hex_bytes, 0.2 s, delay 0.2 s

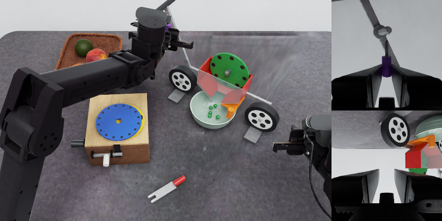R 320 577 417, -2 43 90, -100 0 -2, 25. L 14 513 708, 28 22 94, -96 0 29, 14. Camera 753, 1 78 63, 100 -1 0

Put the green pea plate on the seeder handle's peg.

69584B9BE5848606A8B4F8DB78B5B091285C85DFFF
